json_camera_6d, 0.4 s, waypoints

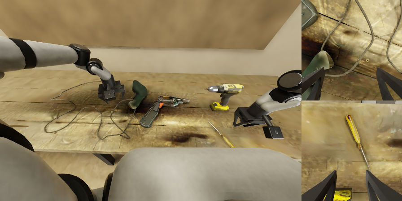R 434 116 474, -3 71 71, -100 -3 -1, 44. L -194 -5 534, 5 76 65, -95 24 -21, 81. Base. Camera 543, 1 -69 -72
{"right": {"position": [0.434, 0.116, 0.474], "rotation": [-0.015, 0.707, -0.708, -1.000, -0.029, -0.008], "gripper": 0.044}, "left": {"position": [-0.194, -0.005, 0.534], "rotation": [0.319, 0.601, -0.733, -0.947, 0.243, -0.212], "gripper": 0.081}, "base": [0.000, 0.000, 0.000]}

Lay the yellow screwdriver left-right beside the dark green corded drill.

{"right": {"position": [0.428, 0.171, 0.484], "rotation": [0.412, 0.660, -0.628, -0.911, 0.291, -0.291], "gripper": 0.045}, "left": {"position": [-0.194, -0.005, 0.534], "rotation": [0.318, 0.600, -0.734, -0.947, 0.243, -0.212], "gripper": 0.081}, "base": [0.000, 0.000, 0.000]}
